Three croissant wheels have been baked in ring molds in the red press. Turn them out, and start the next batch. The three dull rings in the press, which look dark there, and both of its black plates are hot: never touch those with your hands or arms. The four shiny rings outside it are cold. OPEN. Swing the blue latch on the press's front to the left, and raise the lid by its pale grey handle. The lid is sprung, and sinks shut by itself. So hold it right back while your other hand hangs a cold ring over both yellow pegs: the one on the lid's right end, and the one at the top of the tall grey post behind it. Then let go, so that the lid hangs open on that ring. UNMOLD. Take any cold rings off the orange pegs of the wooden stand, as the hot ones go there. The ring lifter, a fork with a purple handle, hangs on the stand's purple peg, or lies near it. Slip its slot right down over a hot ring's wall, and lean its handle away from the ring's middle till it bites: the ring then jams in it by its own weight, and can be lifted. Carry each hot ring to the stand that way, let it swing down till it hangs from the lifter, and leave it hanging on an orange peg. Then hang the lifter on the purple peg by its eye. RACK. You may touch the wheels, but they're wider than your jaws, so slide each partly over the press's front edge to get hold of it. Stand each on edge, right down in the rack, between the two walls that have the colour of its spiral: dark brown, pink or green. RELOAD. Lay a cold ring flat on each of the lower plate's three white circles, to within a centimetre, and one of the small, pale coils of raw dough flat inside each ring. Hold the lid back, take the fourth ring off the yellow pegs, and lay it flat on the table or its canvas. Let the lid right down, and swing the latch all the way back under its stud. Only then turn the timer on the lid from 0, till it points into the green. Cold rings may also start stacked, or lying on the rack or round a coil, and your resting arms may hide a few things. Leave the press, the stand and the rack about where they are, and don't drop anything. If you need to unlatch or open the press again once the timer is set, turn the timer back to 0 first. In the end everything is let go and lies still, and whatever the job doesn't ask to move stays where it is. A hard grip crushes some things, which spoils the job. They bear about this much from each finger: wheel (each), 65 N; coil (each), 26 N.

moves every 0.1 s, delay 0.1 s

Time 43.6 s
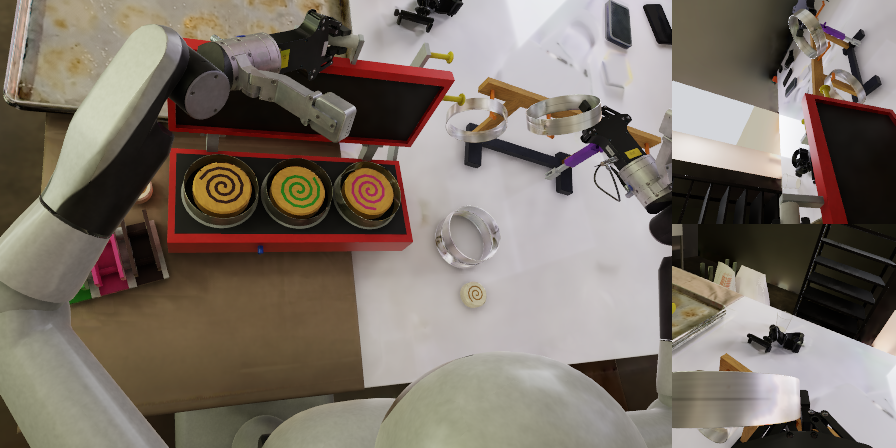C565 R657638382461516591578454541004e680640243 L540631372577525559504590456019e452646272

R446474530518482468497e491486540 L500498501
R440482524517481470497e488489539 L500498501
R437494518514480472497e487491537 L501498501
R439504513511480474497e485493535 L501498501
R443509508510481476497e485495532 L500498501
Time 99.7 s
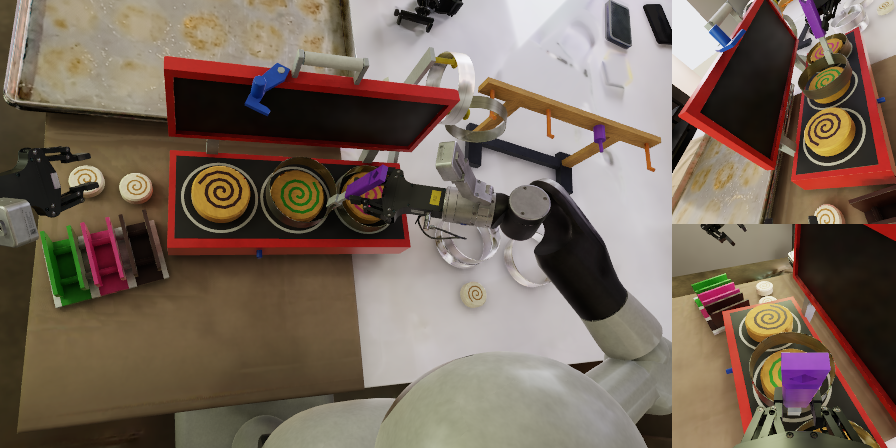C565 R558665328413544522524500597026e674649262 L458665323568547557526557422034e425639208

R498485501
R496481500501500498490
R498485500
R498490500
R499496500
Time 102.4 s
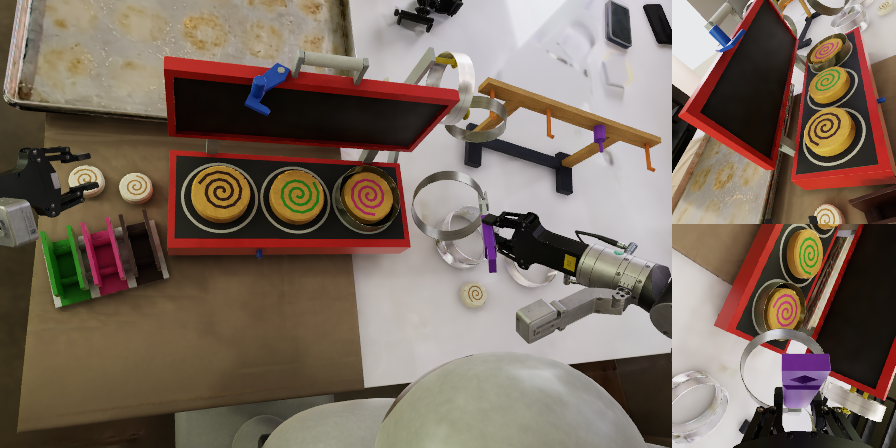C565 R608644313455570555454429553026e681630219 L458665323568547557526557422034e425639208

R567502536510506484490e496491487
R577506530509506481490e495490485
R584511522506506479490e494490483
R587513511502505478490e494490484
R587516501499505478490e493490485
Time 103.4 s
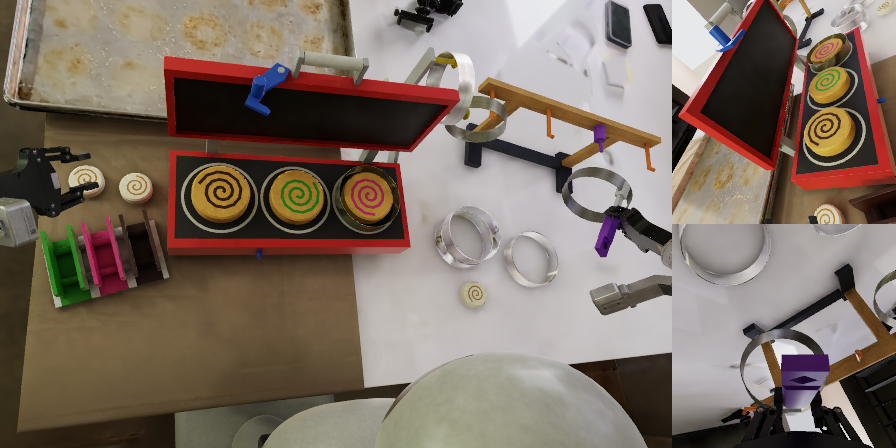C565 R683655323513576563421469554026e676622206 L458665323568547557526557422034e425639208

R511503495498501498490e499498499
R503501499
hold
hold
hold
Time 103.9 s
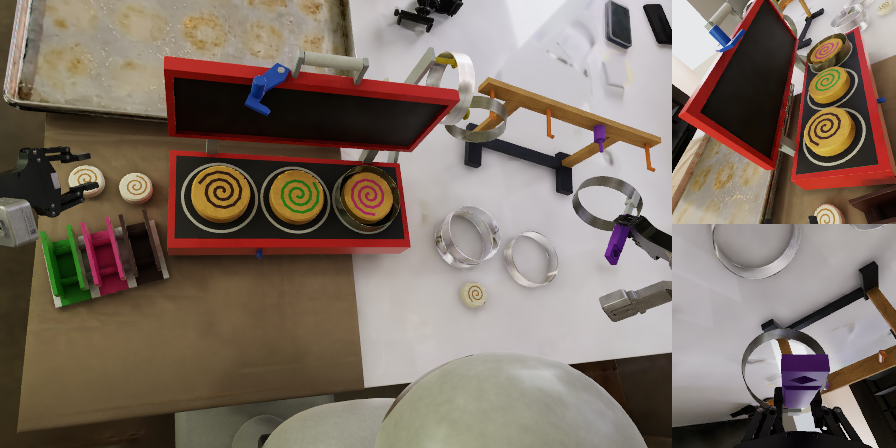C565 R686656322515577562421471555026e676621205 L458665323568547557526557422034e425639208

hold
R502500500e500499500
R505501502500500497490e500498501
R511501504500499494490e500496503
R515501506500499492490e500495504
R519501507499499489490e500493506
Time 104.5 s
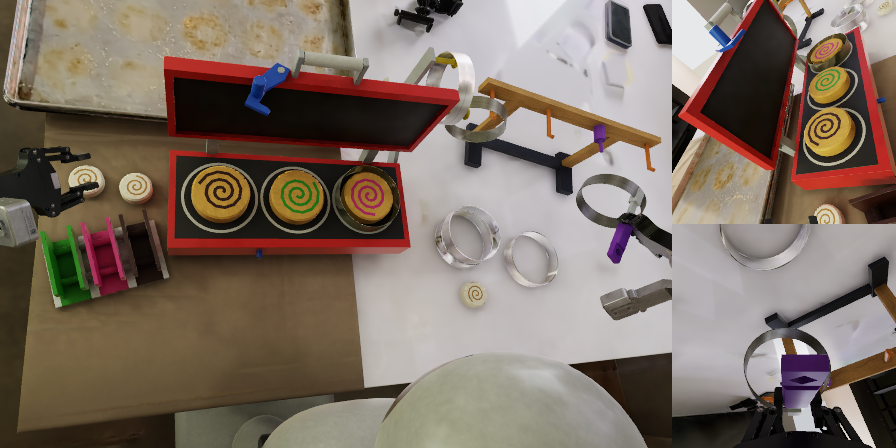C565 R690656324520576562419477554026e676620206 L458665323568547557526557422034e425639208

R521502509498498487490e500492507
R523502509498496486490e500491509
R523503510497495486490e500491509
R524504509496495485490e500491510
R523505509495494483490e500491511
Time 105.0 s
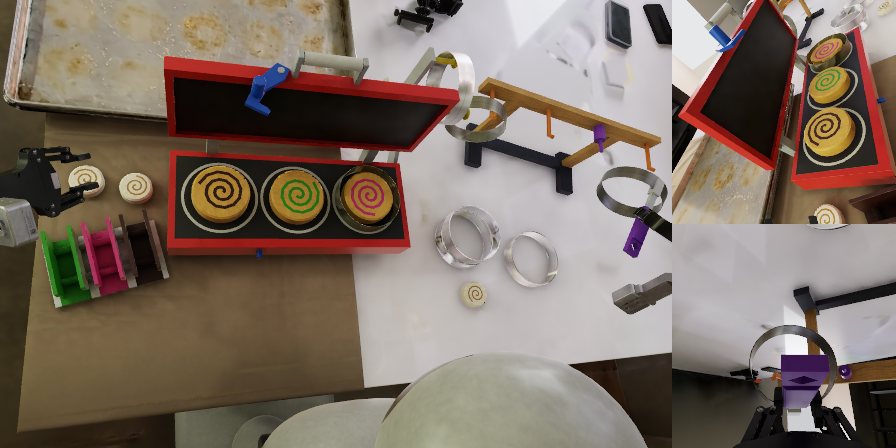C565 R704656330538568562412506547026e675615210 L458665323568547557526557422034e425639208

R521506509493493483490e500491512
R519507509492492484490e500491513
R518508507491492485490e500492512
R516509506491492485490e500493512
R514509505490492486490e500494511
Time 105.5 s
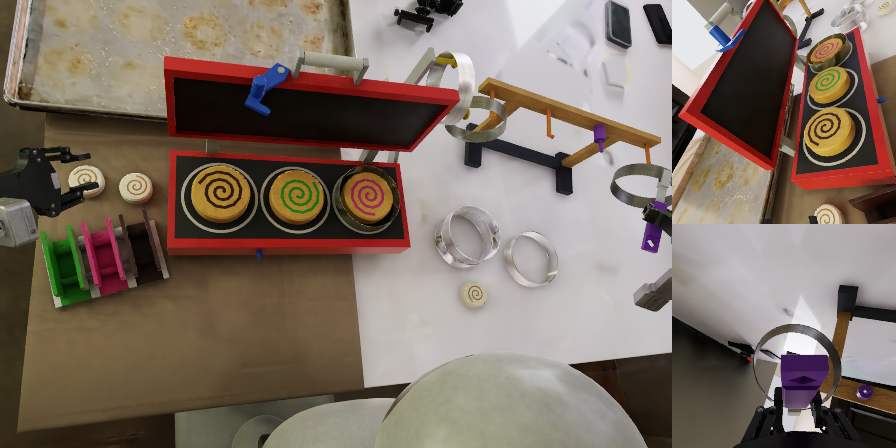C565 R714658334549563560413539530026e675611216 L458665323568547557526557422034e425639208

R512510504490492488490e500494511
R511510503491493489490e499495510
R510509502492495491490e500496509
R508507502493496493490e500497507
R505506501495496494490e500498505
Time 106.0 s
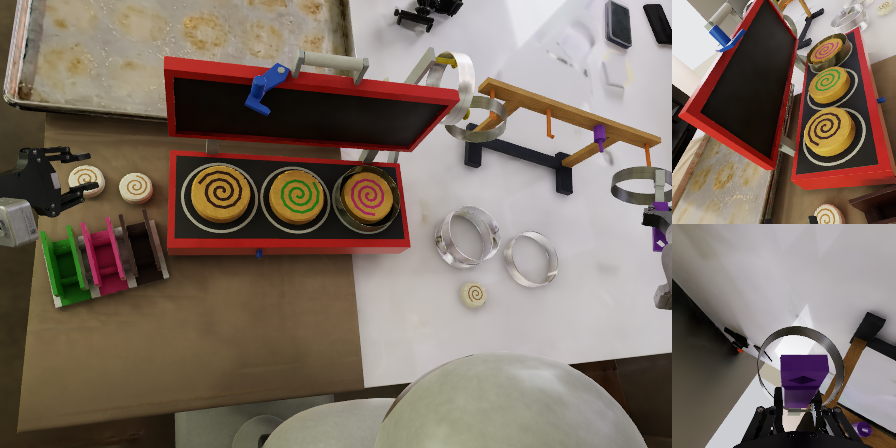C565 R719661335554562557419557515026e674609220 L458665323568547557526557422034e425639208

R503504500497498497490e500499502
R501503500e500500501
hold
hold
hold
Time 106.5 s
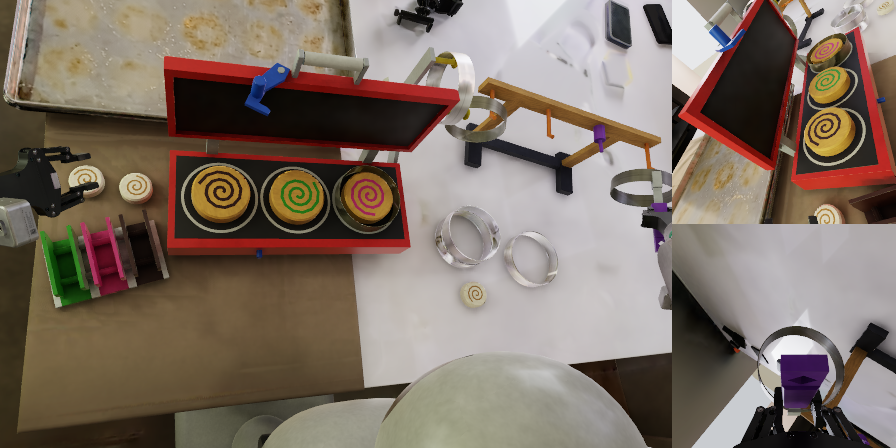C565 R720662336555562556420559513026e675611222 L458665323568547557526557422034e425639208

hold
R500501506
R501502512
R501503512e510520509
R502503512e511523509
R499502516
R500501514
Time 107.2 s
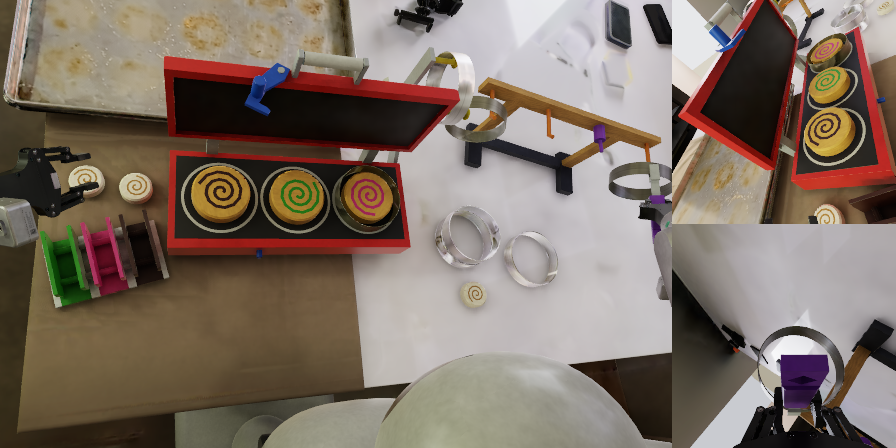C565 R721663341555562556421559513026e678616226 L458665323568547557526557422034e425639208

R500504513
R501504513
R501505512
R501505512
R501507513
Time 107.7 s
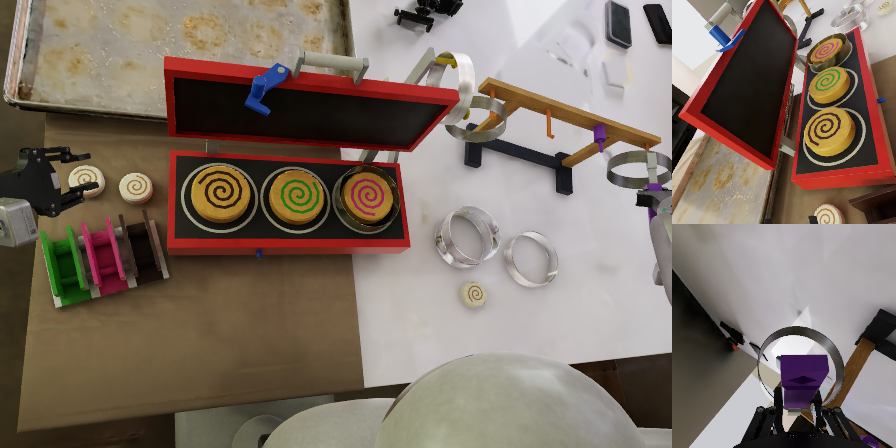C565 R721664349555561557421559513026e679621232 L458665323568547557526557422034e425639208

R500506509
R500509503
R500510501
R500512501e499497501
R499512501e499496501
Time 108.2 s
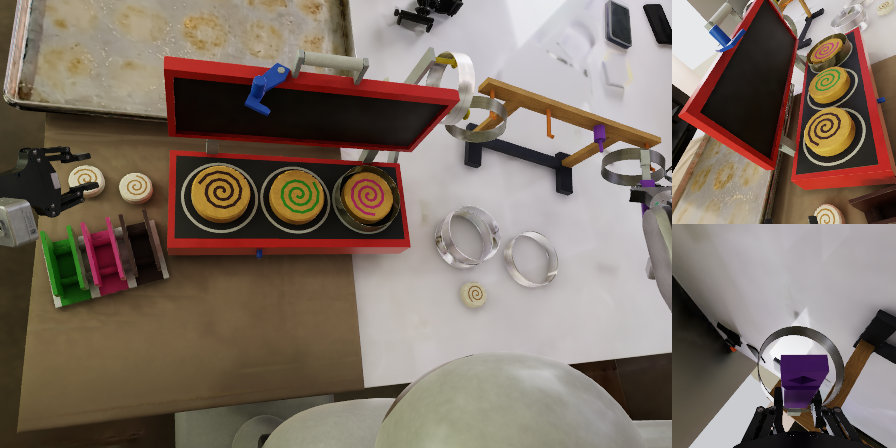C565 R721668351554562557420558513026e680623235 L458665323568547557526557422034e425639208

R502507500500500504490
R502501502500500510490
R503497502501501513490
R503497501501502513490
R502498498501502510490
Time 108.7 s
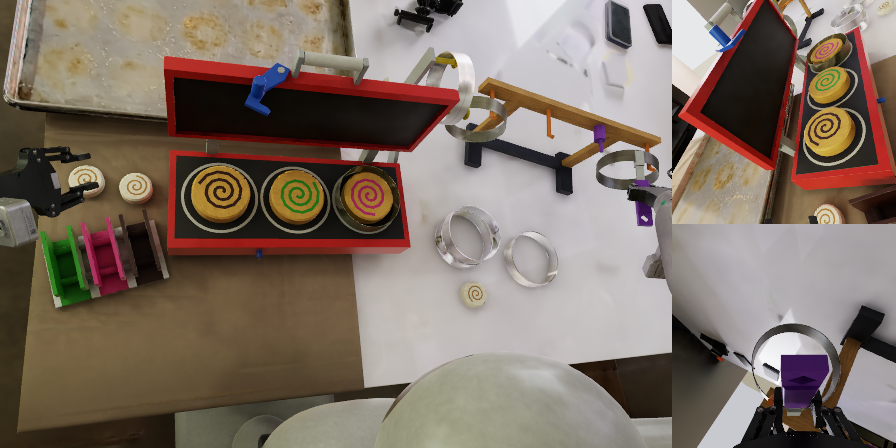C565 R721670351542571556410542514026e679622236 L458665323568547557526557422034e425639208

R502498496500501507490
R500498491500500504490e498492493
R499498487e498491487
R498497486
R498495487
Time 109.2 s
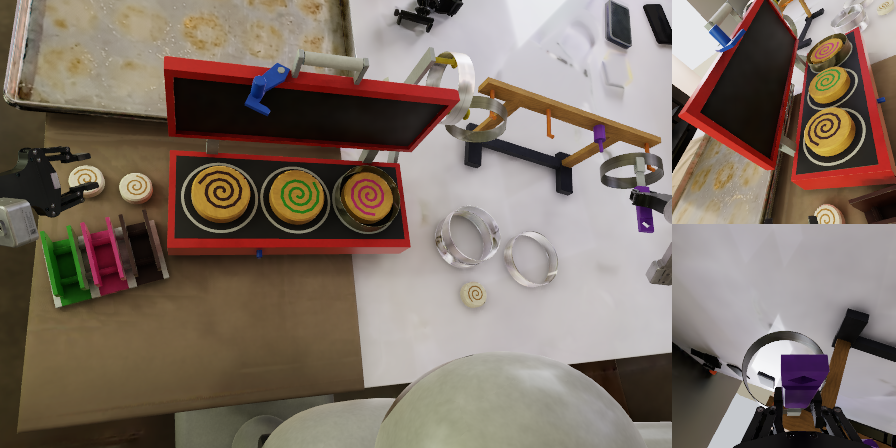C565 R721670346538574556408537514026e679619233 L458665323568547557526557422034e425639208

R499496492
R499496493
R498498491
R499497491
R499492492
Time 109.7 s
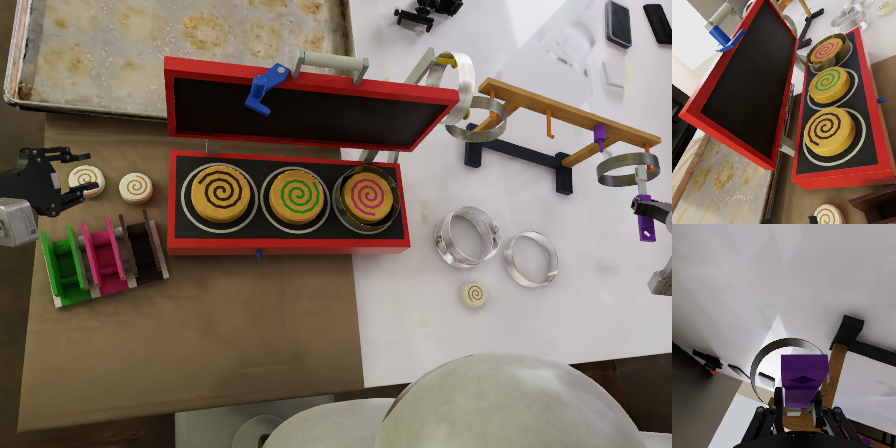C565 R720670342539574556408538514026e678617229 L458665323568547557526557422034e425639208

R499487493
R499488494e500501494
R499489495e501503495
R497487498
R498485497
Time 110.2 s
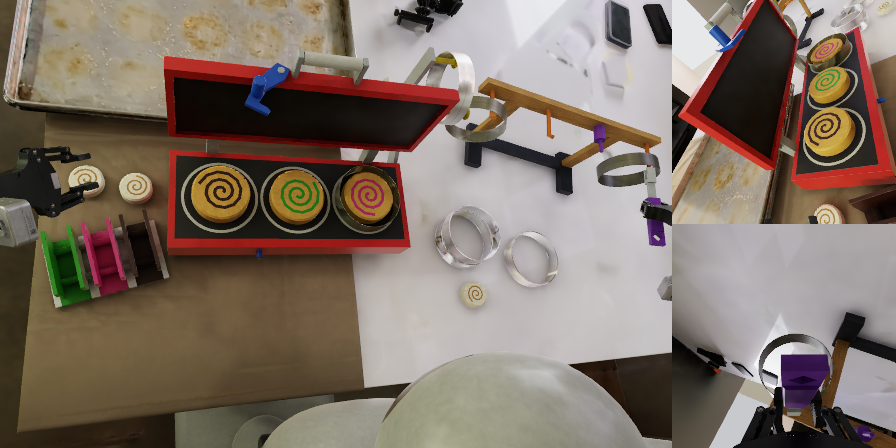C565 R720664339538573556408537514026e678616226 L458665323568547557526557422034e425639208

R501488497
R501494498
hold
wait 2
R497499502e500500500
R489497508503499502490e500501499
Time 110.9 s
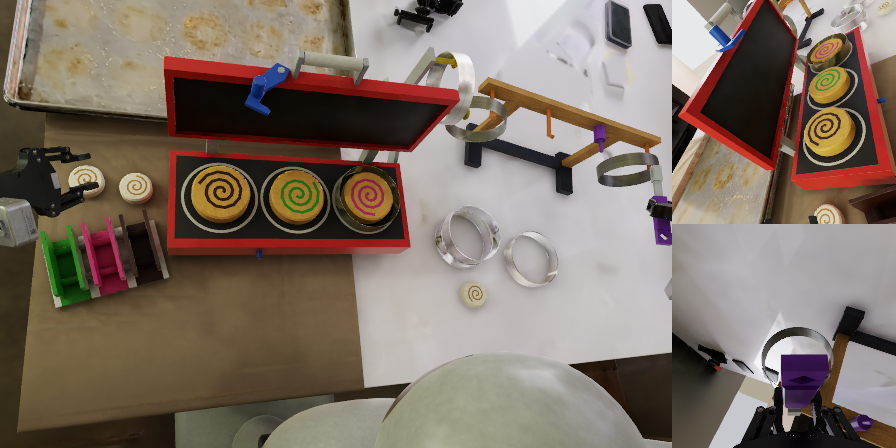C565 R719661339538573557408537514026e677615225 L458665323568547557526557422034e425639208

R478495515507498504490e501502498
R469493520510498505490e501503496
R461491522512498507490e501504496
R455489522513499509490e501505496
R452488519512500510490e502505496
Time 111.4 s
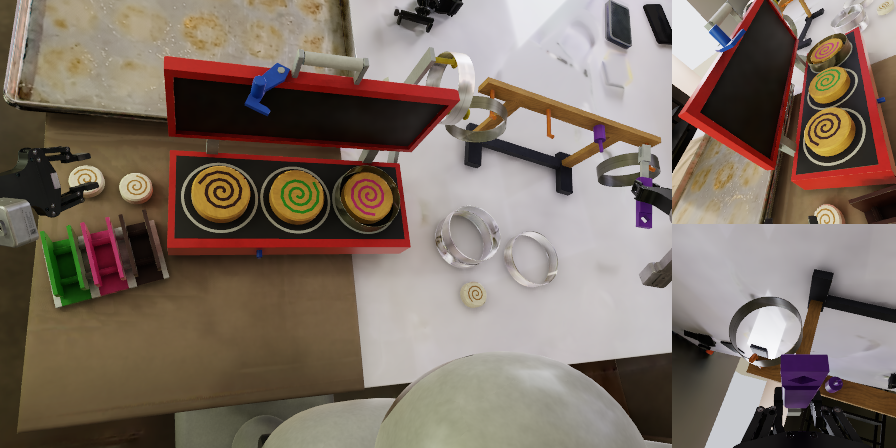C565 R703657348530566569405524519026e678616224 L458665323568547557526557422034e425639208

R450490514511501512490e502505496
R451491509510502513490e502506495
R455494503507503513490e502506496
R458498499505504512490e501505497
R463500496503504511490e501504497
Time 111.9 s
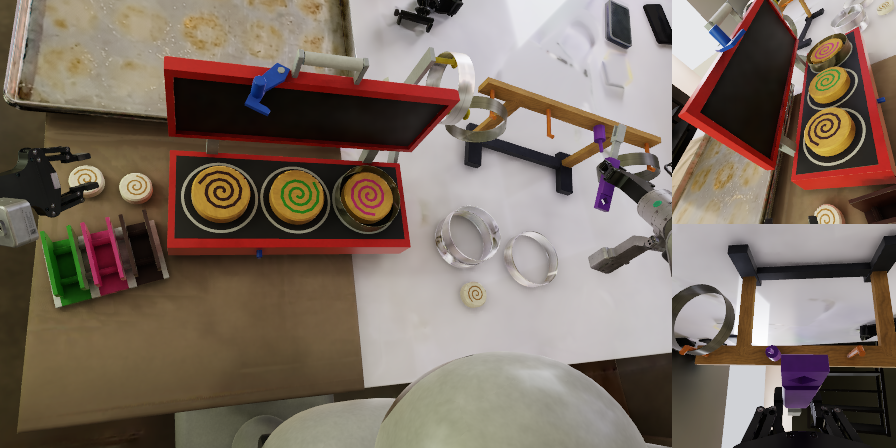C565 R677653350519562576404496527026e679619222 L458665323568547557526557422034e425639208

R469502494501503509490e501504498
R477502495500502507490e501504499
R486501497500501504490e501503499
R494500499e500501499
R497500500
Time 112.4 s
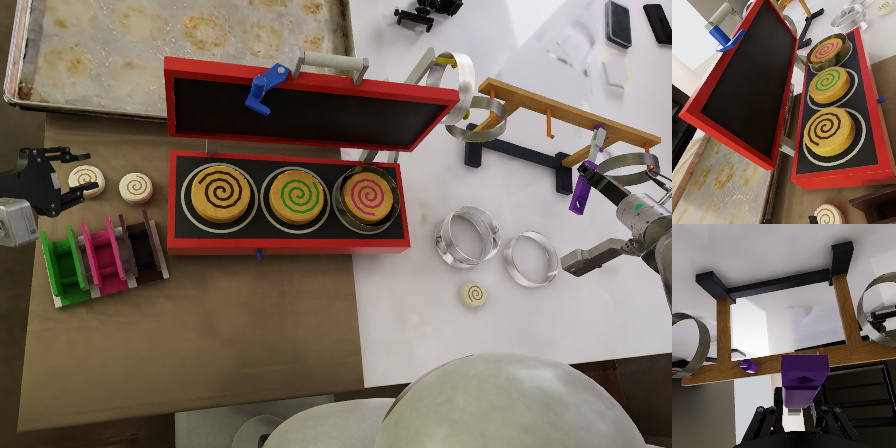C565 R669654347516563576405488530026e679620221 L458665323568547557526557422034e425639208

hold
hold
hold
R498500502501501502490e500501500
R494500505502502506490e502504502
R488500509504503512490e503508505
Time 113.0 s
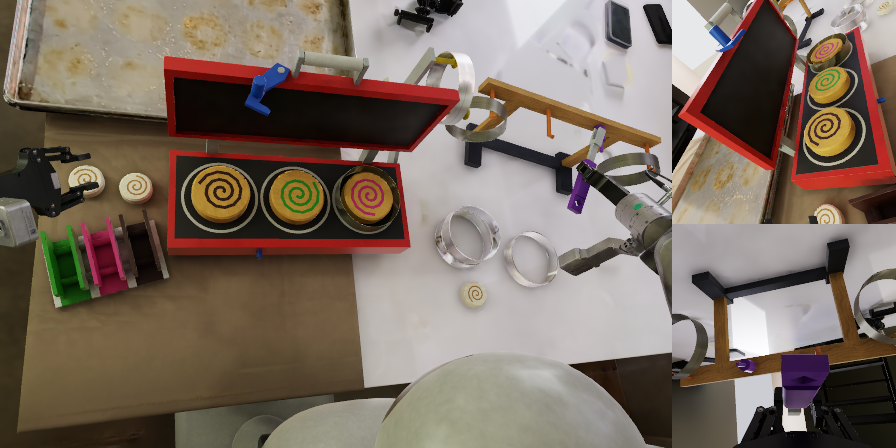C565 R668654348515563576406484531026e679621222 L458665323568547557526557422034e425639208

R482499513506505518490e504512508
R479500515506507522490e505516511
R475501517506508526490e506519514
R472502517504510531490e505521516
R469505515501512534490e505523519
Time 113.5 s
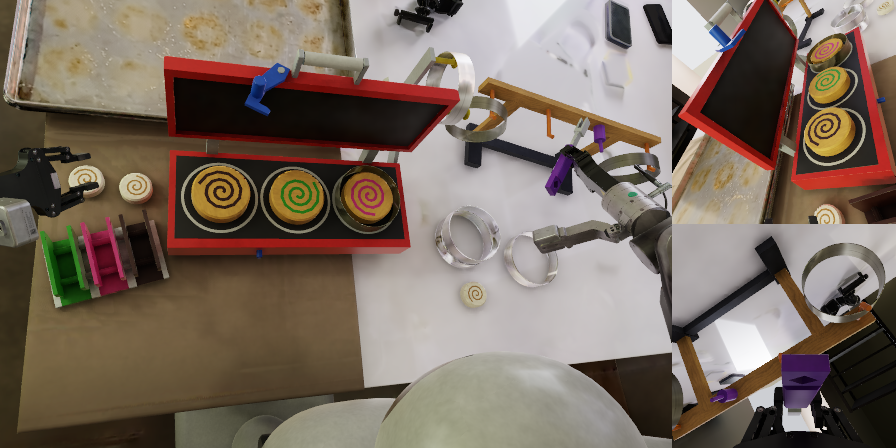C565 R655655356497559580434438543026e681630229 L458665323568547557526557422034e425639208

R466508513498512536490e504524521
R460511509494512538490e502525522
R456515504489511538490e501525524
R449516499486509538490e499524525
R444515494482508536490e497523525
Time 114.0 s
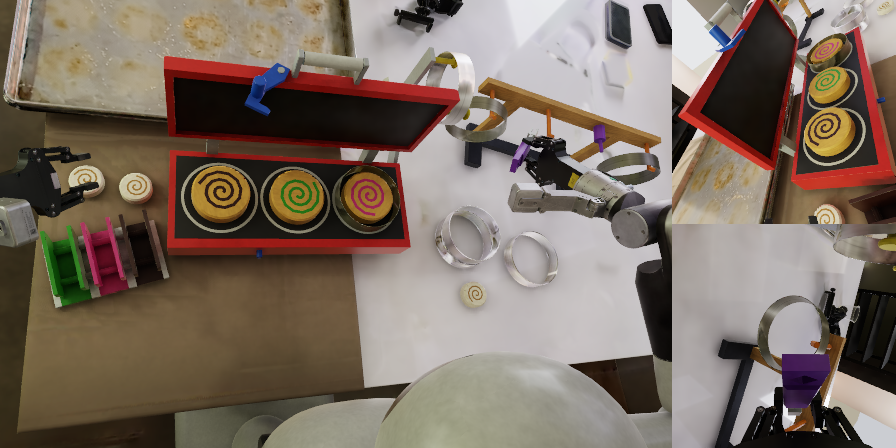C565 R635662357473565572492424565026e682640239 L458665323568547557526557422034e425639208

R441511488479505534490e495522526
R437509482478502532490e494521525
R438508476476500529490e493519523
R441502472476498525490e492516523
R447496471478496521490e492513521
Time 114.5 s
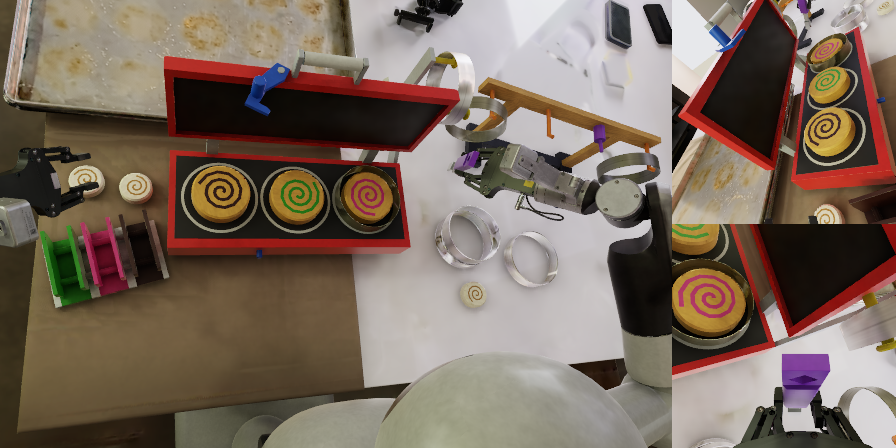C565 R602666343437567539528472592026e678650251 L458665323568547557526557422034e425639208

R454493472480495518490e493511518
R464491476484495514490e493509515
R474492482488496510490e495506511
R485495489493498506490e497504506
R495498496e499502503
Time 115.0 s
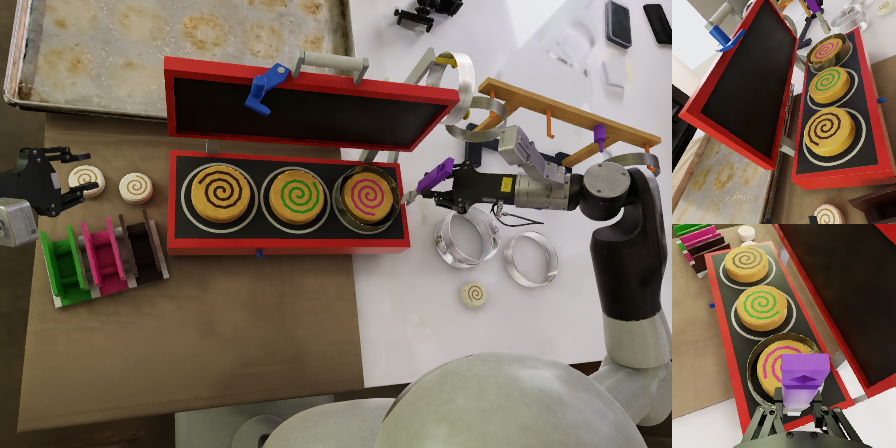C565 R588663333423561520525500597026e676654256 L458665323568547557526557422034e425639208

hold
hold
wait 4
R499503500
R500505500
R500506500
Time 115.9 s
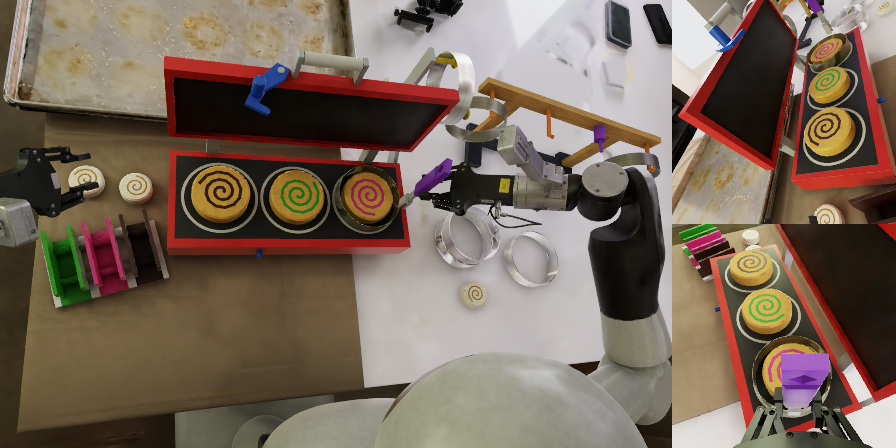C565 R588664332423561519524501597026e676654257 L458665323568547557526557422034e425639208

R500506500
R501506501
R501506501
R501507501e503493495
R501509500e503493495
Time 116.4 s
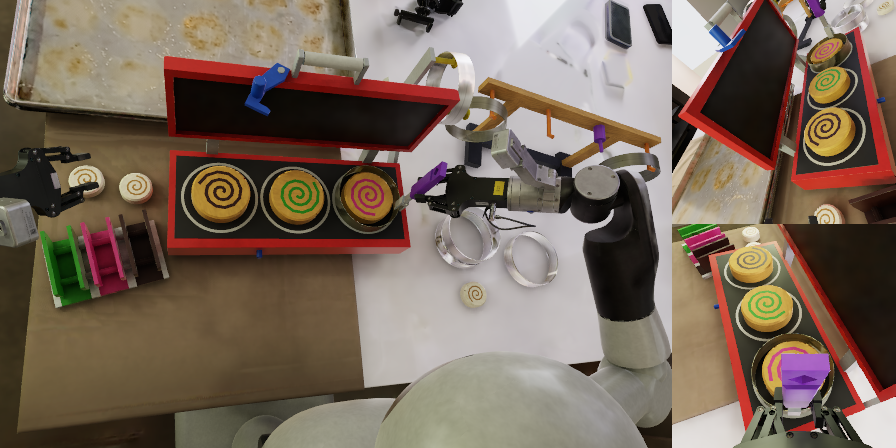C565 R587667332422560519524501597026e676654256 L458665323568547557526557422034e425639208

R503509501
R502509500
R501509500
R501508500
R502505500501500501490
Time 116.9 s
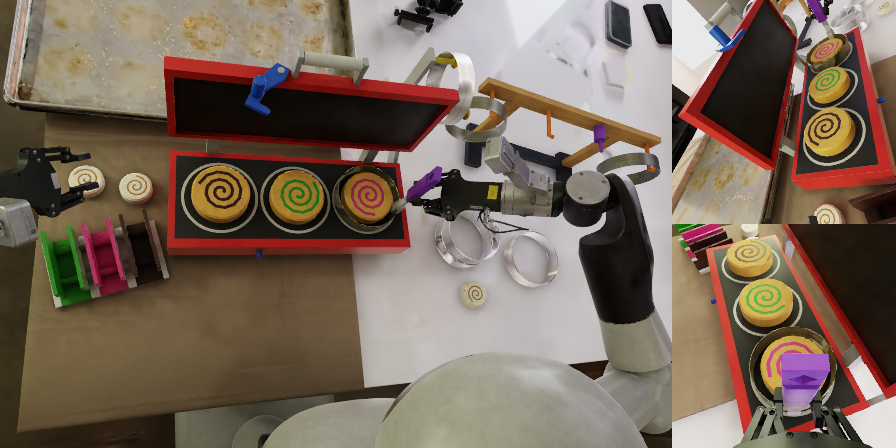C565 R587671332422560519524500597026e677653253 L458665323568547557526557422034e425639208

R503503500501500502490
R505502500501500504490
R506501500502500506490
R508503500502501506490
R508503500502501506490
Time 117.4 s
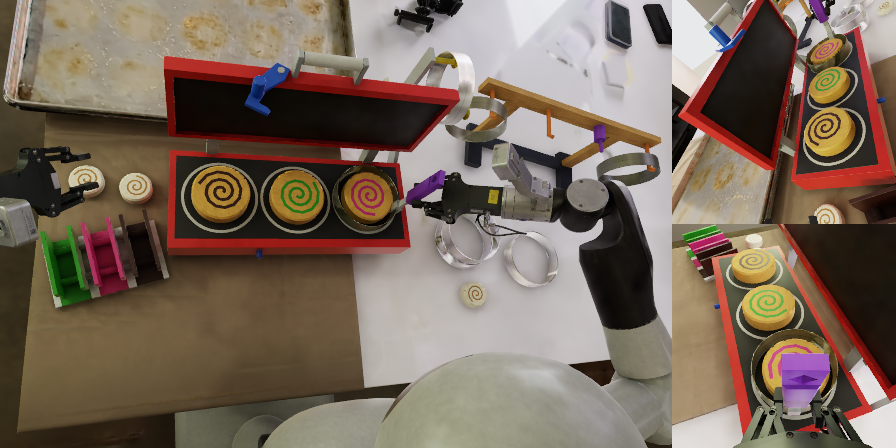C565 R588671331417552520523500597026e679651249 L458665323568547557526557422034e425639208

R508503500502501506490
R508503500501501506490
R507503499501501505490
R506503500501501505490
R505502500501501503490
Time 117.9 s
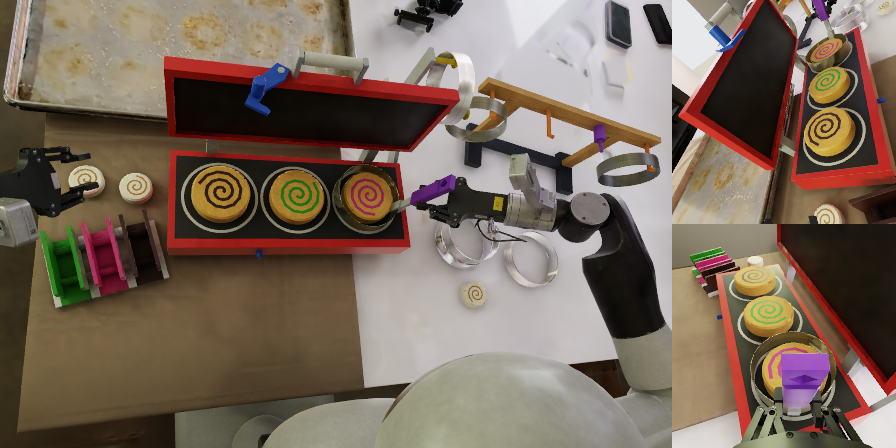C565 R591671331412542521523500597026e681648244 L458665323568547557526557422034e425639208

R505501501501501502490
R503495501
R501490501
R500485501500500498490
R500483501
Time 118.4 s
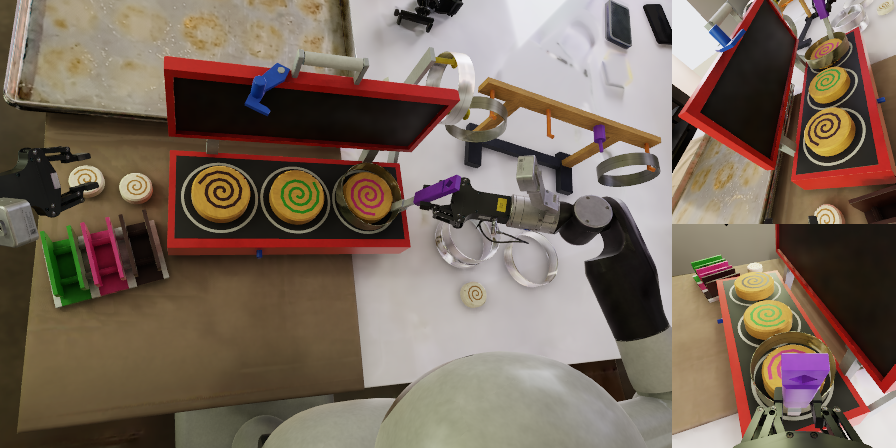C565 R592669331412542522524501597026e681647243 L458665323568547557526557422034e425639208

R498482501501500499490
R499486501
R498486501500500498490
R498485501
R497481501501500498490
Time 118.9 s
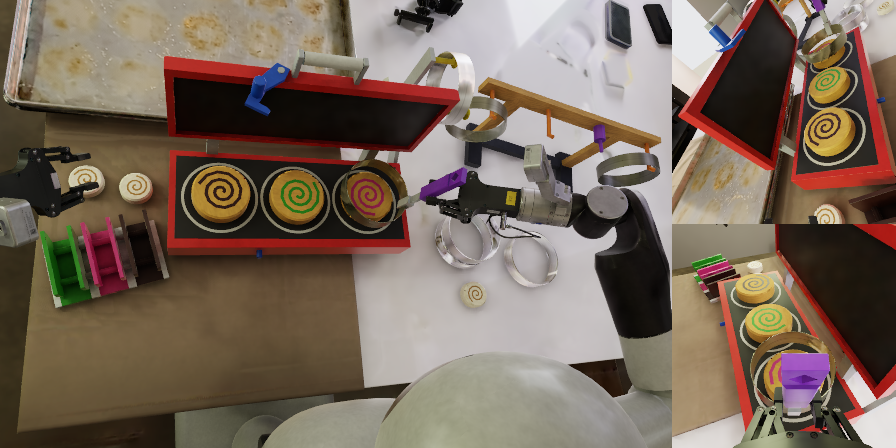C565 R591662331414546521524501597026e680648245 L458665323568547557526557422034e425639208

R499485502
R499489501
R500496501
hold
hold
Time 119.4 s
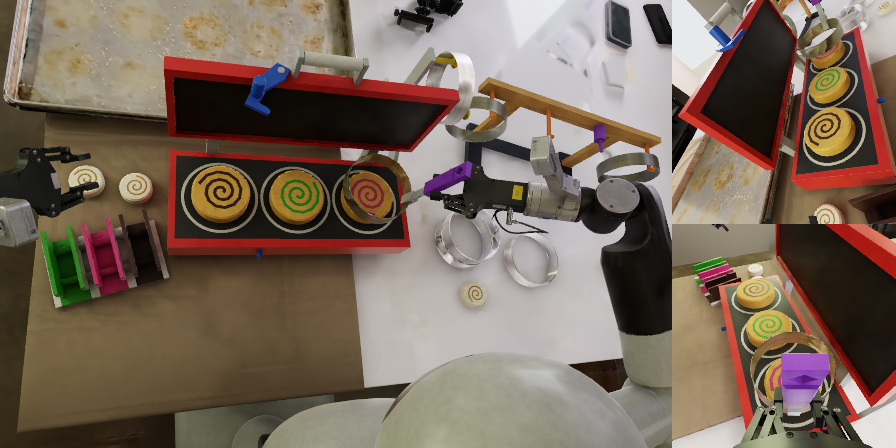C565 R591659331414546522524500597026e680648246 L458665323568547557526557422034e425639208

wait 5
R502498500501499499490e500499500
R506494498506498497490e501495496
R512489496512497494490e503488488
R518488491516495489490e505480481
R523486487519493486490e505476475
R527483483522492483490e504474469
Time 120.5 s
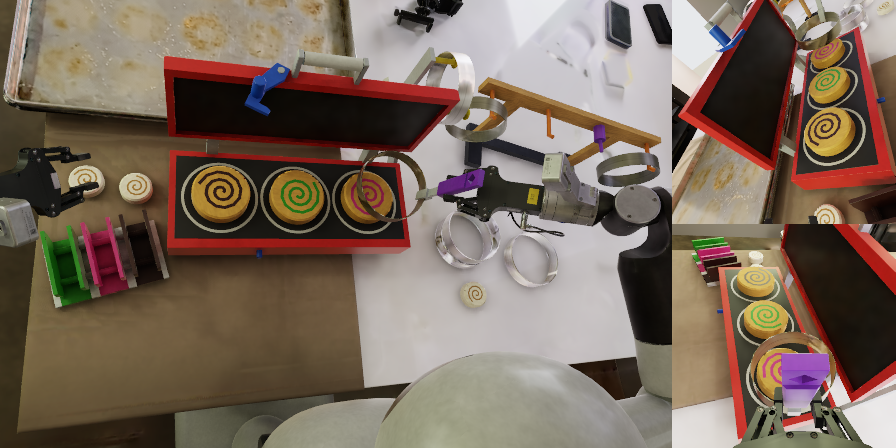C565 R597654328418552526514475596026e681642240 L458665323568547557526557422034e425639208

R531485479523491481490e502472464
R534494475520490478490e499472462
R537497473518490476490e496475461
R537498473516491475490e494478461
R537501473513492476490e492481463
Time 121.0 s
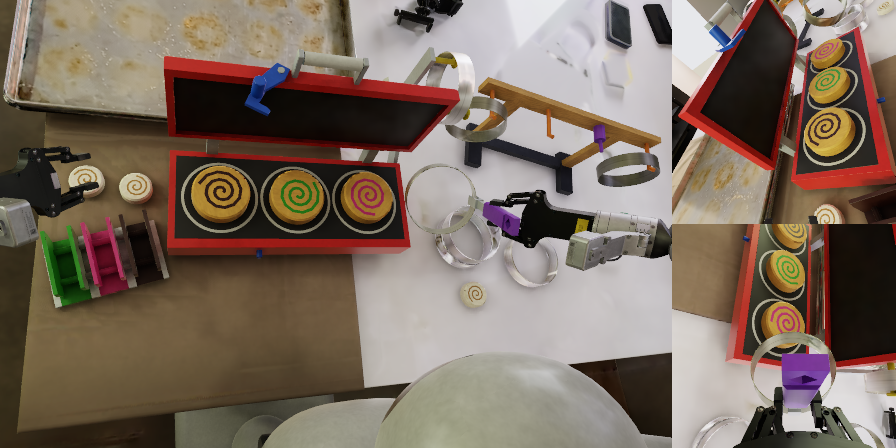C565 R615650316436569534479441578026e681630223 L458665323568547557526557422034e425639208

R535502475510492478490e491485467
R532503479507494481490e491488472
R524502484504496485490e492492479
R515501489502498491490e495495487
R506500496501500497490e498499493
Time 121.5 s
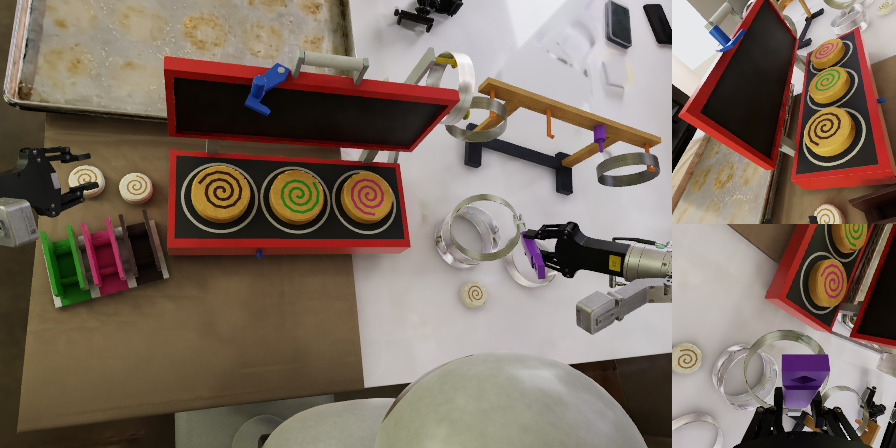C565 R629651307454580538453442567026e678624210 L458665323568547557526557422034e425639208

R502501499
hold
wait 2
R502501502501500499490e500500499
R506500509504501499490e500500500
R512498518507501498490e501501502
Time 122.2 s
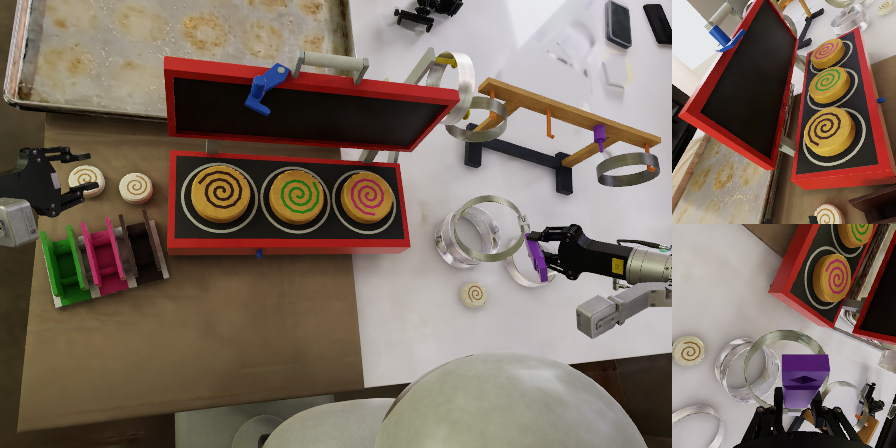C565 R630651308456580541453441566026e678624209 L458665323568547557526557422034e425639208

R518496526510502497490e502501504
R522496532512502496490e502502505
R525496534513501495490e503503506
R527496536514500495490e503503507
R528497535515499494490e503503507
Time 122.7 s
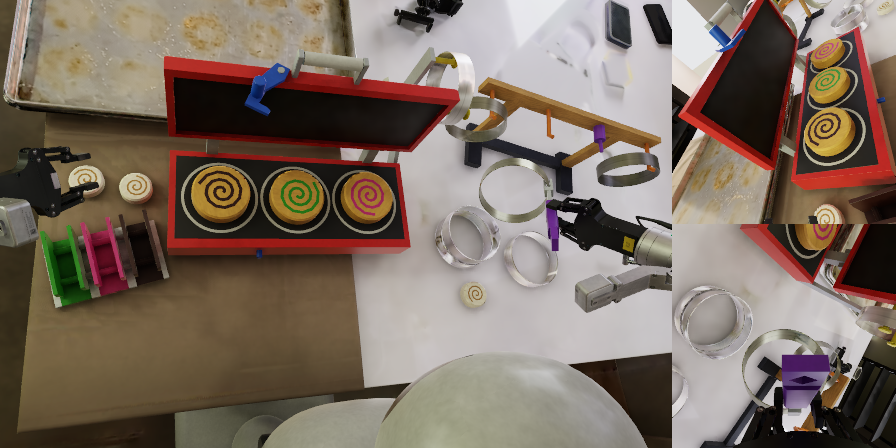C565 R644648328464569563449429549026e679625212 L458665323568547557526557422034e425639208

R529499532514498492490e503504507
R528500529513497492490e503504508
R525503525511495492490e503504509
R522509520509494491490e503504509
R519512516507493491490e503504508
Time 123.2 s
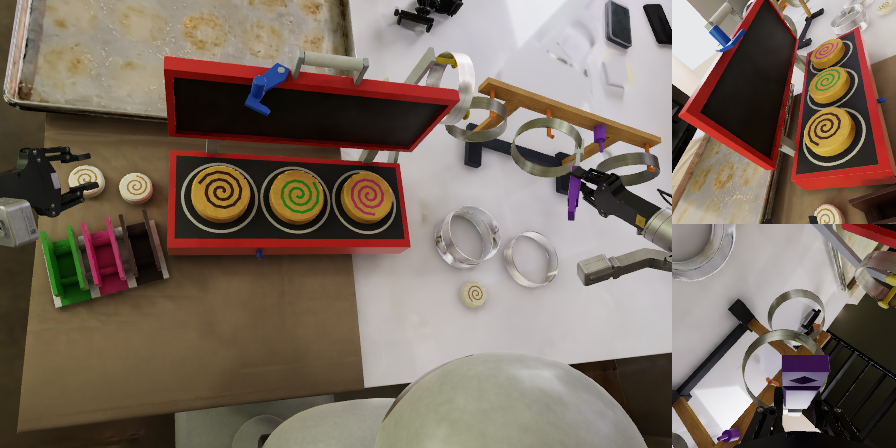C565 R657648341469559575435430529026e680627215 L458665323568547557526557422034e425639208

R516515511504492492490e503504508
R514519507502492493490e502504508
R512521503501492494490e502504507
R510521500499493495490e502503506
R508519499498494496490e501503506
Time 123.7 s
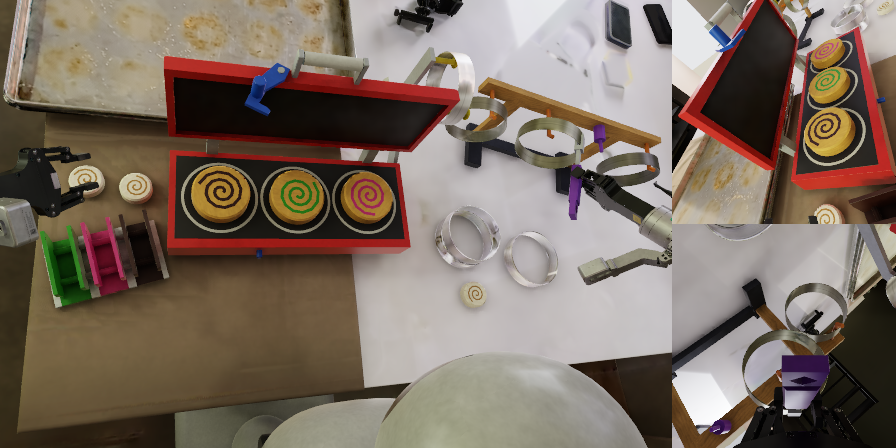C565 R664657344467560573423438515026e681629218 L458665323568547557526557422034e425639208

R505517498498495497490e501502505
R503514498498496498490e501502503
R502509499e501501502
R500505500e500501501
R499503500
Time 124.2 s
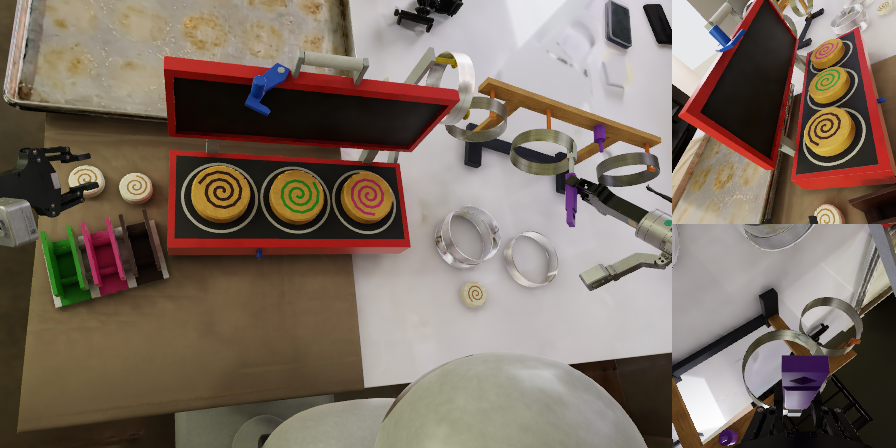C565 R666662343465562570420441512026e681630220 L458665323568547557526557422034e425639208

hold
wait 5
R501500506
R502501511
R502502512
R502503512
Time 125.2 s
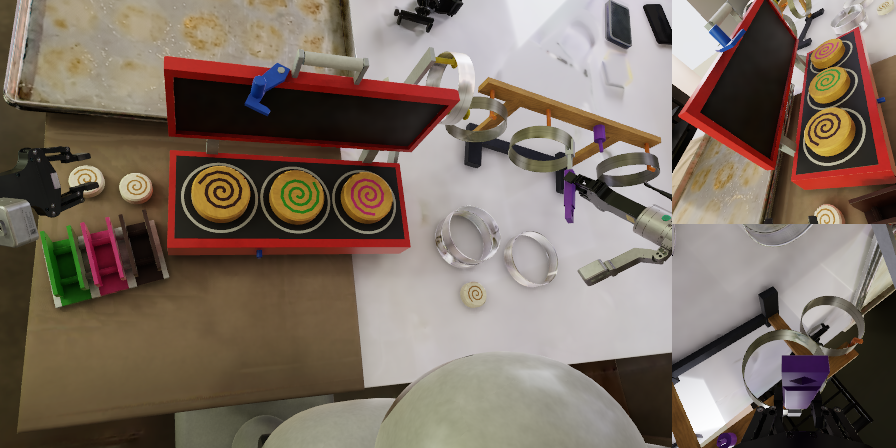C565 R666663347465562570420441512026e682631223 L458665323568547557526557422034e425639208

R503503513
R503502512
R503502512
R503502513
R502502512
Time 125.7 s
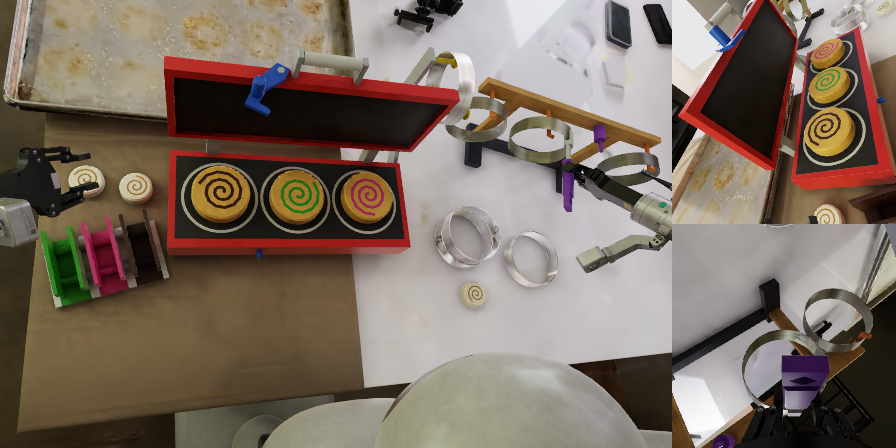C565 R668664354465562570420441512026e682636231 L458665323568547557526557422034e425639208

R502504511
R502506512
R501508508
R500509503
R501511500
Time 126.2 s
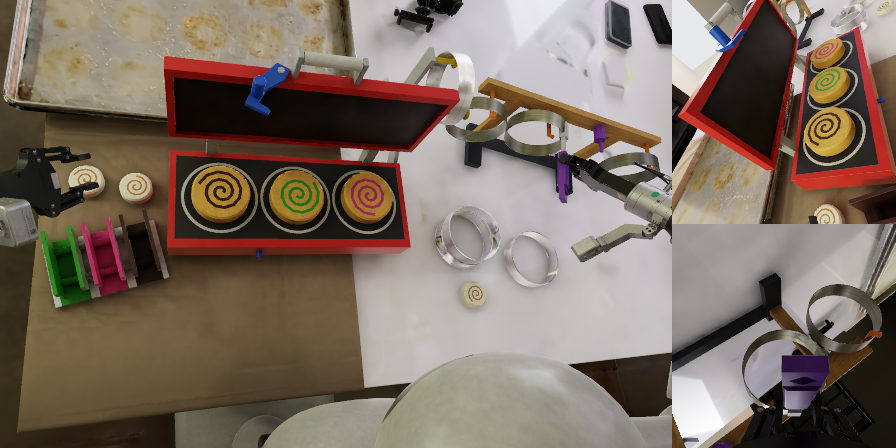C565 R668667358464562570420441511026e682639235 L458665323568547557526557422034e425639208

R502513499
R503507501498500494490
R503502502496499489490
R497496505496498488490
R497496506497499488490
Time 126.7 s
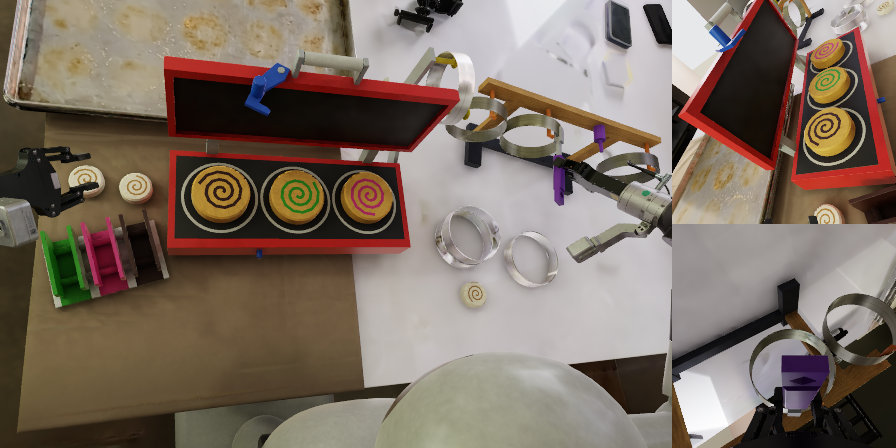C565 R669670358475571566412455514026e682640237 L458665323568547557526557422034e425639208

R496495502498499491490
R497497497498499494490
R497497491499499497490
R497499487
R501500485
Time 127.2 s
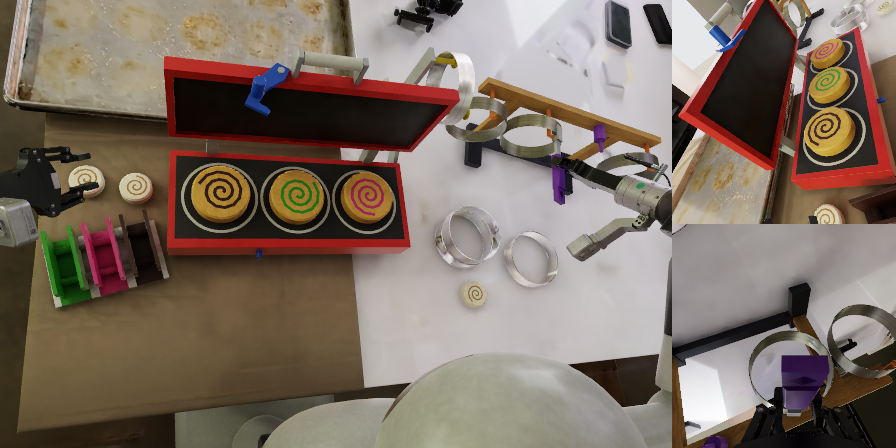C565 R667669356479573565408462513026e682640238 L458665323568547557526557422034e425639208

R501502486
R501502490
R501501491e499486487
R500501490e499484486
R502505489
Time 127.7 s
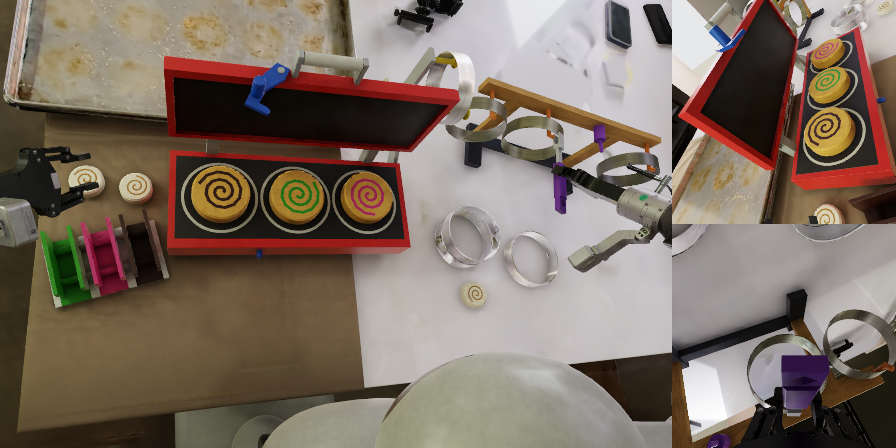C565 R667669350479573565408462513026e682635231 L458665323568547557526557422034e425639208

R501497491
R500490492
R501490494
R501489495
R501487495
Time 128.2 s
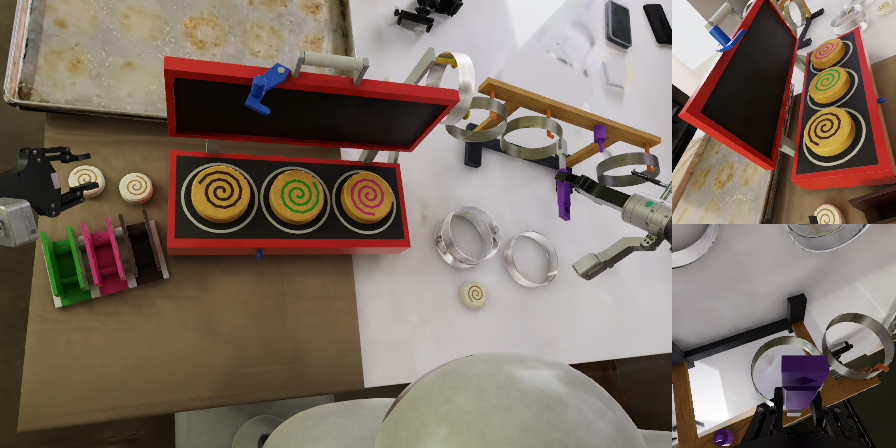C565 R666665347479574564408462513026e682632229 L458665323568547557526557422034e425639208

R501485496
R501489497
R502495499e499492497
R502500499e499492497
R504502499
